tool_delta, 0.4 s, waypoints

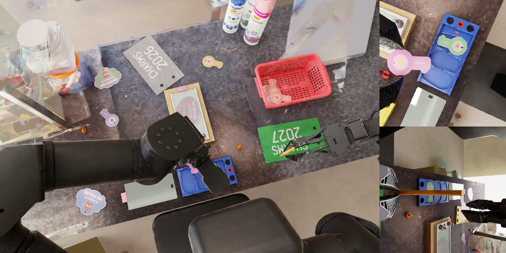R 284 828 138, -85 49 -21, -24 0 97, 6. L -7 823 129, -1 100 1, -79 0 -61, 44. Camera 931, 0 97 26, 100 0 0

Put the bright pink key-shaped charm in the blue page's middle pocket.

R500500500500500500494 L555492559499501537495
